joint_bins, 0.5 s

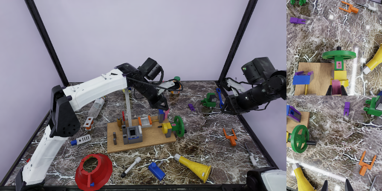R joints 14 62 68 -68 -6 -2, 237 -332 221, 42 21 -88, 28 -96 -9, 22. L joints -53 134 136 -57 22 15, 294 -101 183, 0 -65 -76, -96 -20 18, 12. Camera -171 -6 653, 76 1 -65, 0 -100 -1

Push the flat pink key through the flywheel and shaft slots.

128 128 128 128 128 128 59 128 127 125 131 128 127 0
